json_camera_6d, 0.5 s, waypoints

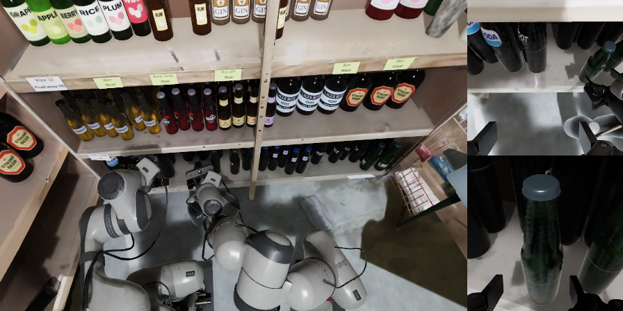R -169 96 1214, -26 -30 92, 94 -31 17, 74. L -317 108 955, -2 8 100, 100 -7 3, 88. Camera 1191, -2 -53 -85
{"right": {"position": [-0.169, 0.096, 1.214], "rotation": [-0.232, -0.905, -0.357, 0.937, -0.306, 0.167], "gripper": 0.074}, "left": {"position": [-0.317, 0.108, 0.955], "rotation": [-0.076, -0.994, 0.078, 0.997, -0.074, 0.026], "gripper": 0.088}}

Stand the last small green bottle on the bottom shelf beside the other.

{"right": {"position": [-0.149, 0.122, 1.165], "rotation": [-0.232, -0.907, -0.352, 0.939, -0.304, 0.163], "gripper": 0.074}, "left": {"position": [-0.317, 0.108, 0.955], "rotation": [-0.076, -0.994, 0.078, 0.997, -0.074, 0.026], "gripper": 0.088}}
